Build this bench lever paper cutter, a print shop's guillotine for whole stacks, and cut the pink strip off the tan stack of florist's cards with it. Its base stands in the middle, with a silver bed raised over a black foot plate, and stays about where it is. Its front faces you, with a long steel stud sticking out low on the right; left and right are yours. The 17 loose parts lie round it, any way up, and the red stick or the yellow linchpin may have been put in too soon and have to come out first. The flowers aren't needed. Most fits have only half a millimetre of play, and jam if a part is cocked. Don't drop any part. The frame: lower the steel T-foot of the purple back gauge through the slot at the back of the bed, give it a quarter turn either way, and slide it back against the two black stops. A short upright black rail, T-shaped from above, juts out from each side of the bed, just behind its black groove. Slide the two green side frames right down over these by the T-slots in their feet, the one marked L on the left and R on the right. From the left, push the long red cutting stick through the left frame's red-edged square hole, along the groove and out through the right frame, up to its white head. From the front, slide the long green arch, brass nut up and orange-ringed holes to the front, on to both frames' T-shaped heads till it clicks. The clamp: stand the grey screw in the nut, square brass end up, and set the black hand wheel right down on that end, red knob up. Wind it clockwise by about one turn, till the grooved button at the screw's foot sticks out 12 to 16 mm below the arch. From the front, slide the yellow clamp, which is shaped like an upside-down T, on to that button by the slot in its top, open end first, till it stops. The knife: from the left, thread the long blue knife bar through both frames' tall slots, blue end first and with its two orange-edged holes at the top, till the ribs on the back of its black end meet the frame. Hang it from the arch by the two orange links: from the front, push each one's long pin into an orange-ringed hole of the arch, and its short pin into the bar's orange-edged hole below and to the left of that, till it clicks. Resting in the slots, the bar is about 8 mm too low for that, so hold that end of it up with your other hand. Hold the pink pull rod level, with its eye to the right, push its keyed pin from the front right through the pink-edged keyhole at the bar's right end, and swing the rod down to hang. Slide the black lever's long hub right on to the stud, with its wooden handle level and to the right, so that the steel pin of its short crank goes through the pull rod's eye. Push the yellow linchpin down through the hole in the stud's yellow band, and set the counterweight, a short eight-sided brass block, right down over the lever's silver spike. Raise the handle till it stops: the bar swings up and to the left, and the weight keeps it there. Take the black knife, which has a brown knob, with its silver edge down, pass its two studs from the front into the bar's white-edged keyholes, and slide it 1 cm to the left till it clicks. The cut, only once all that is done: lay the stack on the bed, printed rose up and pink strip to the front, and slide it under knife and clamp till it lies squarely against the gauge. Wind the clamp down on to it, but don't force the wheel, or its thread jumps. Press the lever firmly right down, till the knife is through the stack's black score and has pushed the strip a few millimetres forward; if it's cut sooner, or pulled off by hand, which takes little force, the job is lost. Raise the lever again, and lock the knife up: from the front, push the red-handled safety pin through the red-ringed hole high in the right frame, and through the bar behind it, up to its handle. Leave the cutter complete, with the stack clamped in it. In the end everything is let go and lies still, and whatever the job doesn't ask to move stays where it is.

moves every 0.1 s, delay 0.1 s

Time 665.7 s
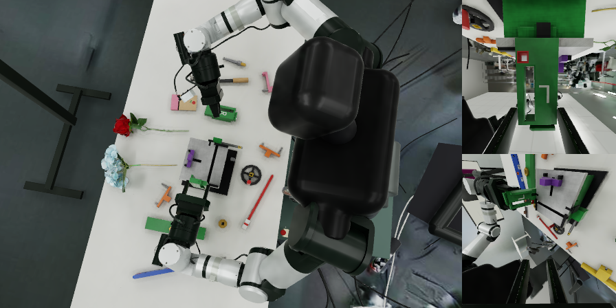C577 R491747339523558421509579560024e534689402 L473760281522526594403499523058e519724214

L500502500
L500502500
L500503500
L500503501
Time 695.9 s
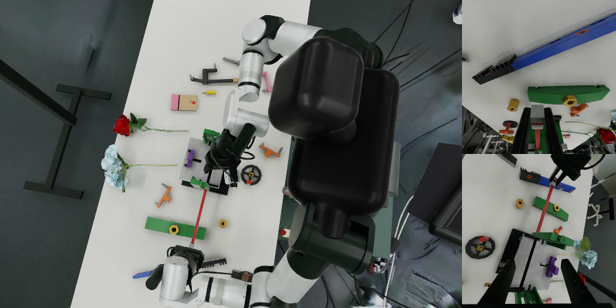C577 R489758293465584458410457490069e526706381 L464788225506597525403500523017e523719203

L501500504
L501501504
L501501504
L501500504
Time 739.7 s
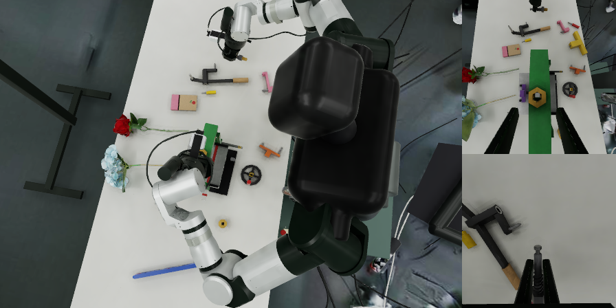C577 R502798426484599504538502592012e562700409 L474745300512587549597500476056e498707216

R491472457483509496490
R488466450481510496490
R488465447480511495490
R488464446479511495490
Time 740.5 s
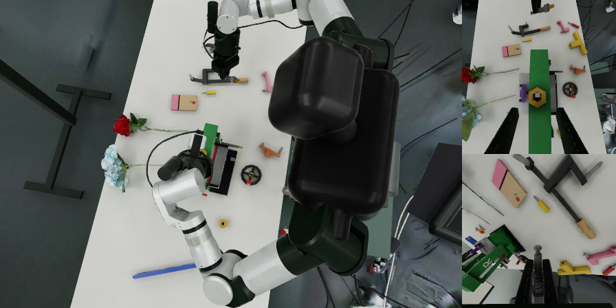C577 R495773385493589455568538563011e560696410 L474745300512587549597500476056e498707216

R489464443478511495490e501513494
R491465442478511495490
R492466443479511495490
R491465443478511495490
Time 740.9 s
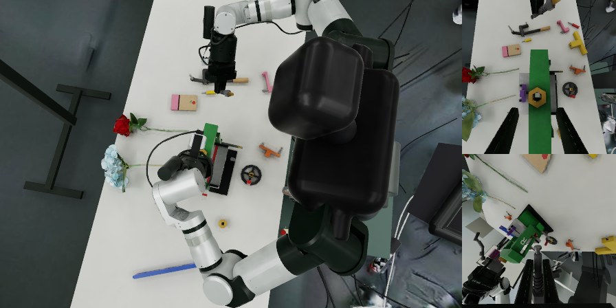C577 R491758363489572432580547537011e560700408 L474745300512587549597500476056e498707216

R491465444478511495490
R491466445479511495490
R492467446479510495490
R494472455482509496490
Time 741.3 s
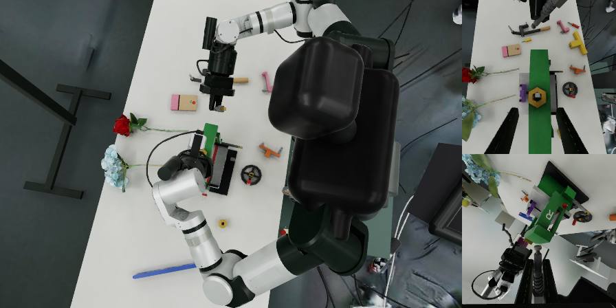C577 R487744340481550415588547508011e561705406 L474745300512587549597500476056e498707216

R495476462486507496490
R497483474490505497490
R498488481493503499490e502510492
R499495490496502499490
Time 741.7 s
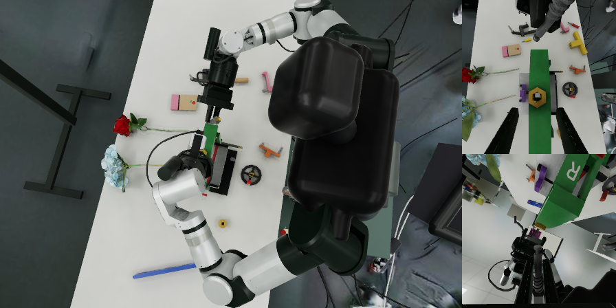C577 R485735327475536410590543492011e562710403 L474745300512587549597500476056e498707216

R499497496
hold
hold
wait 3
L501498501499496497480
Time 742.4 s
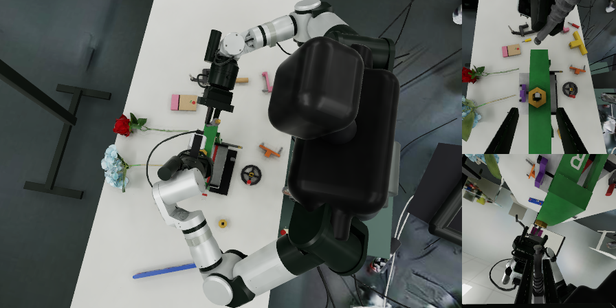C577 R485734326474534410590542490011e562711401 L474745300512587549597500476056e498707216

L502496502499492494480
L504492505499486490488
L504489507499480486500
L505487509498478484500
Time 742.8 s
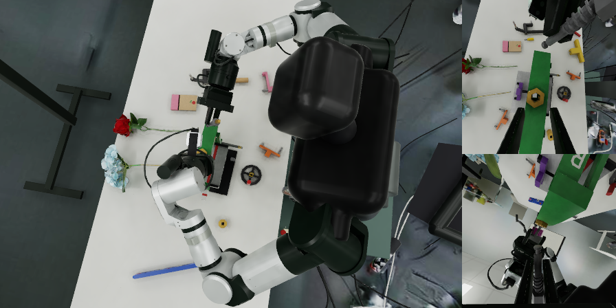C577 R485734326474534409590542490011e562711401 L476743301514586548599488493037e497707217

L506486509498477482500
L506486509499476482500
L505486508498476483500
L506486509498477483500
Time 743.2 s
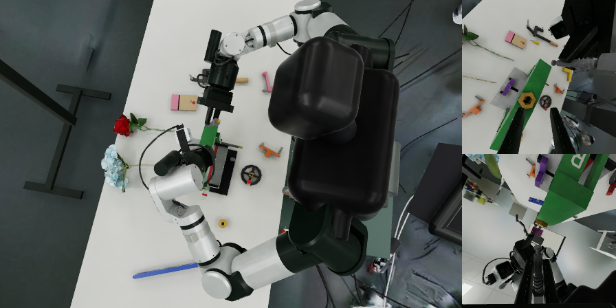C577 R485734326474533409590542490011e562711401 L478738304518584551588463529037e496707220

L505486509499477482500
L505486509499476482500e497496500
L506486508498476482500e497495498
L506487507497477483500
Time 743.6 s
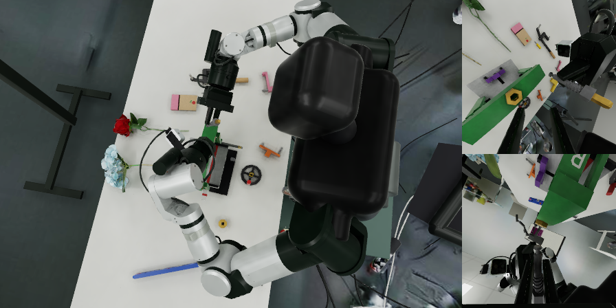C577 R485734326474533409590542490011e562711401 L481732307521580556559444558037e496707221

L505487508498477483500
L505486509499476483500
L506486509499476482500
L506487509498476482500
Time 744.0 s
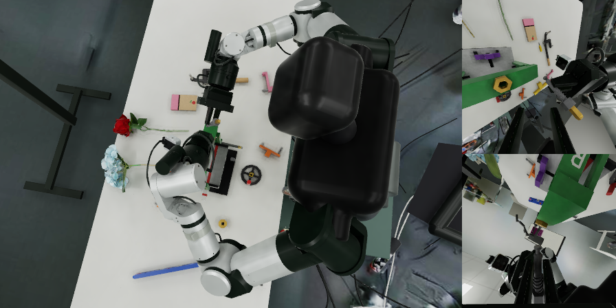C577 R485734326474533409590542490012e562711401 L483727310521577560519437575037e496707222

L506486509498476482500
L506486508499477483500
L505487508499477483500e500500500
L505488508498476483500e499499500
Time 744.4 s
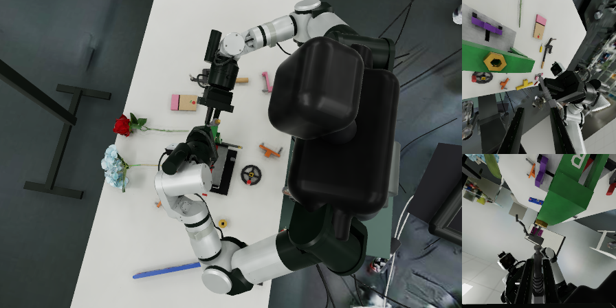C577 R485734326474533409590542490012e562711401 L486721313519574565474440576037e496709223

L505488507497477484500
L505489507499481486500
L504490507500485489500
L502493504499489492500
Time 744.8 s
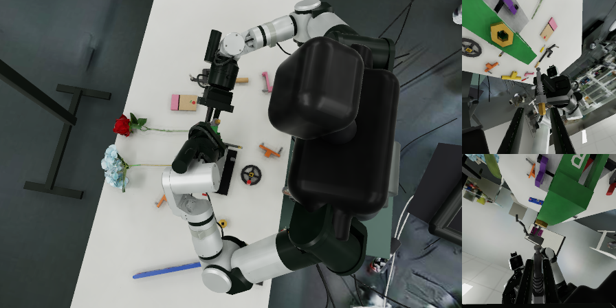C577 R485734326474533409590542490012e562711401 L488717316515572568439453564037e496708224

L502495503499493495500
L500497502500497498500
L500498501
hold
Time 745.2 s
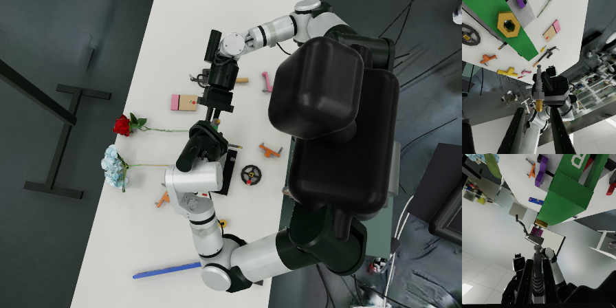C577 R485734326474533409590542490012e562711401 L488716317514572568430458559037e496709225

hold
L500506508
L500513514
L503519518
L504520519
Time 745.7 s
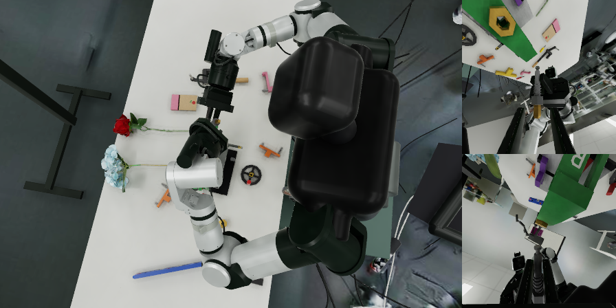C577 R485734326474533409590542490012e562711401 L488719320514572568431458558037e496710227

L504516514
L503511510
L501506505
L501503502
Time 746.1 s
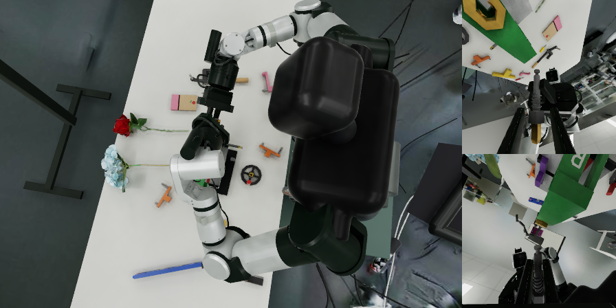C577 R485734326474533409590542490012e562711401 L489724325514572568431458558037e497712230

L500501500501500500463
L500501500501500500463
L500501500500500499478
L500501500500500500480
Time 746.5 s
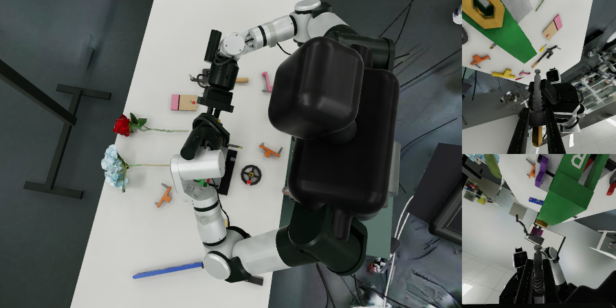C577 R485734326474533409590542489012e562711401 L489724326514571569431458558021e498713230

L500501500500500500480
L500501500500500500480
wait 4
R500500500500500500514
R500500500500500500510
R500500500500499500507
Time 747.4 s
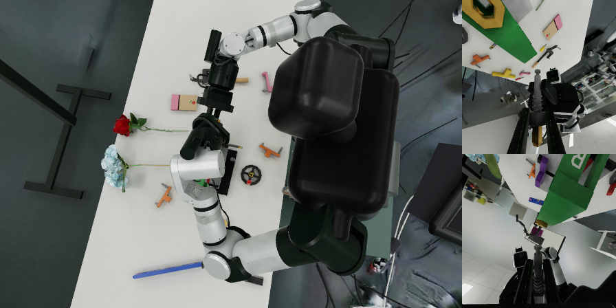C577 R485734326474533409590542489017e562711401 L489725326514571569431458558021e498713230

hold
hold
hold
hold
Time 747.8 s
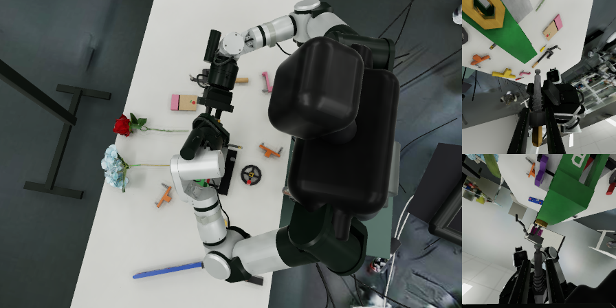C577 R485734326474533409590542490021e562711401 L489725326514571569431458558021e498713230

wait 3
R503498507
R505495514
R507492526
R509489533
R507492529
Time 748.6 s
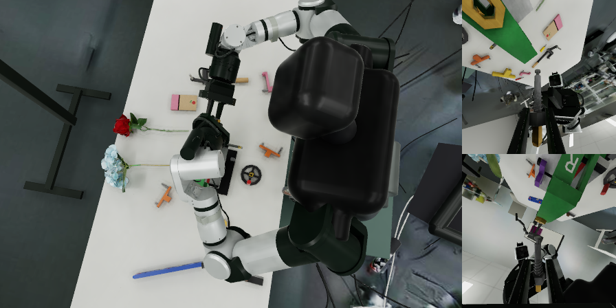C577 R487731332475533409590542491021e565709403 L489725326514571569431458558021e498713230

R504495521
R502498511
R500500505
hold
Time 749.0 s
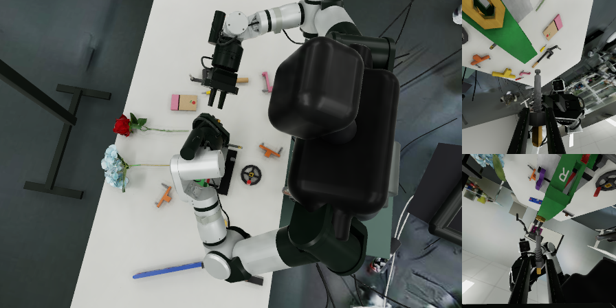C577 R489729339475533409590542490021e567706406 L489725326514571569431458558021e498713230

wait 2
R499498502503498504500 L497500496500497497490
R497496503505495508500 L494502492499494494490
R493492505508490515500 L487504482497488488490
R489490507511487520500 L483506475496484484490
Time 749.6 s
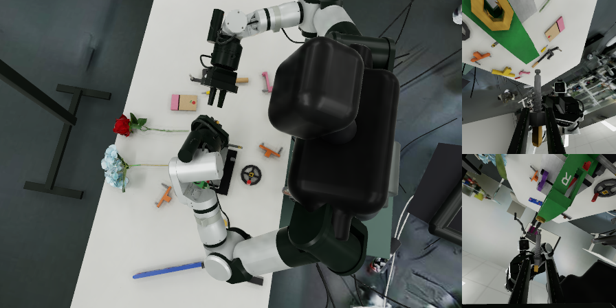C577 R488729340477536409587550498021e566705406 L488725323515571569424464554021e499713229

R487487508512485523500 L479507471496482483490
R487486508513484524500 L479507470496482482490
R486485508513484524500 L482506474497484484490
R486485508513484525500 L485505479498486487490
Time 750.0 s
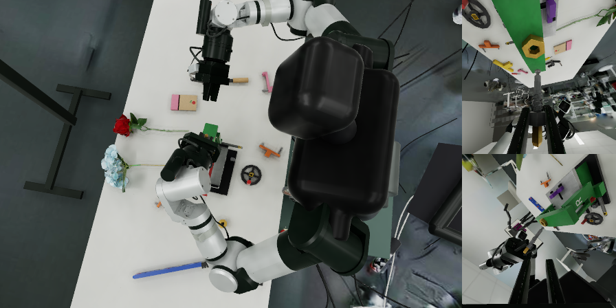C577 R484725343484546412563573526021e557702406 L481728313516571568407487535021e501714222

R487486508513484524500 L490503485498491491490
R487486508513484524500 L492502489498494494490
R488488507511487521500 L496501494499497497490
R490490505509489517500 L498500497
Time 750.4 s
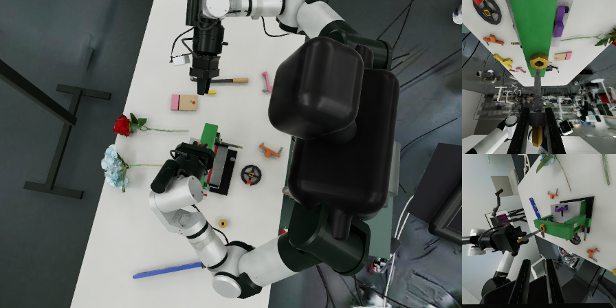C577 R480720347486556418527581552021e550698406 L477729308517571569403500524021e502714220

R494493504507493511500
R495495503505495507500 L499500498
R498498501502497504500
hold
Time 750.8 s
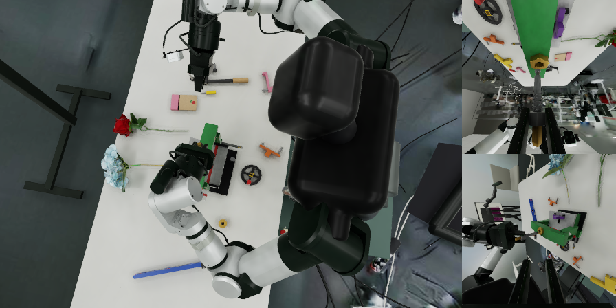C577 R477717348486561422509579560021e547696406 L477729308517571569403500524021e502714219

hold
hold
hold
hold
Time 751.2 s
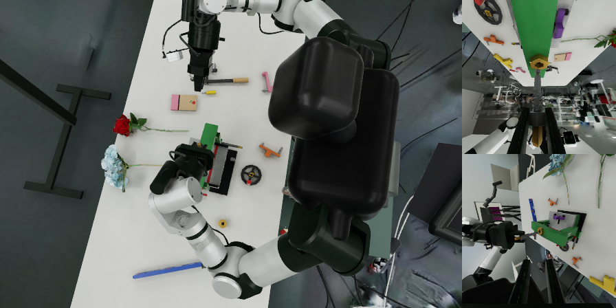C577 R477717348485561422509579561021e547696406 L477729307517571569403500524021e502714219

hold
L499501500
L499502500
L499503500
L499503500501500500490
L499503500
L499502500
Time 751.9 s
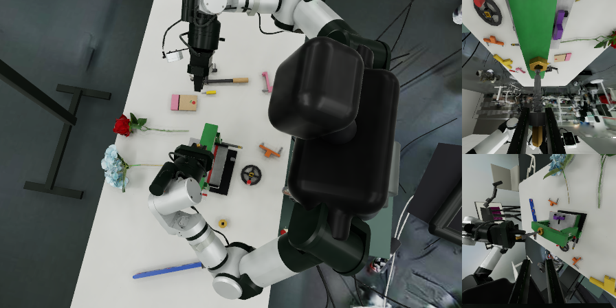C577 R477717348485561422509579560021e547696406 L476730307517571569403500524021e503714219

L499502501
L499502501
L500502501
L500503502
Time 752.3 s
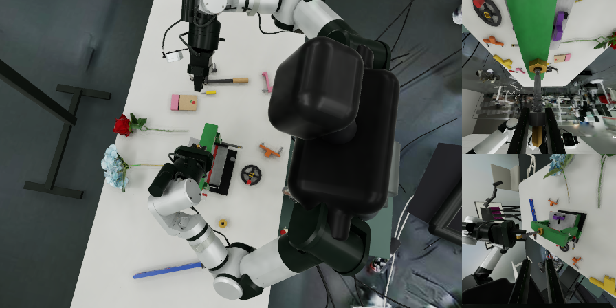C577 R477717348485561422508579560021e547696406 L476731307517571569403500524021e503714219

L500503502
L501503501
L501503501
L500504501
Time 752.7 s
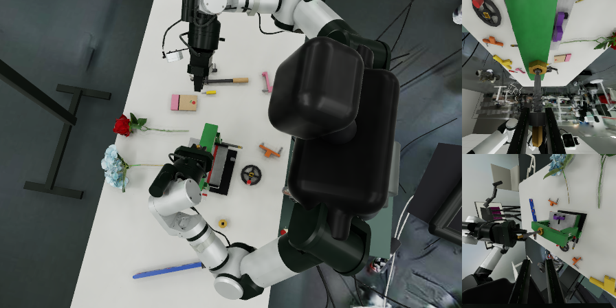C577 R477717348485561422508579560021e547696406 L476732307517570569403500523021e503714219

L500504502
L501503502
L501503502
L501503501
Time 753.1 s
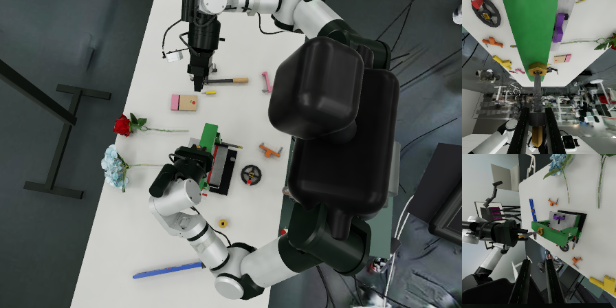C577 R477717348485561422508579560021e547696406 L476733307517570569403500523021e504715219

L501503501
L500503501
L500503502
L500504502
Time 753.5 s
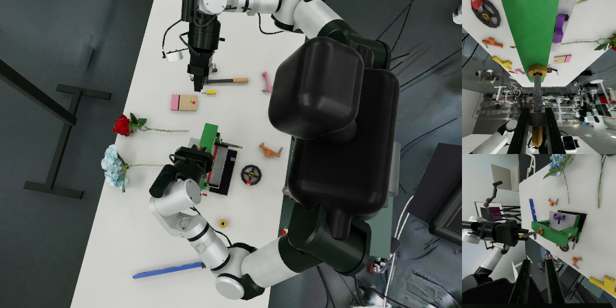C577 R477717348485561422508579560021e547696406 L476734307517570569403500523021e504715218

L501504502
L501503501
L501503501
L500503501
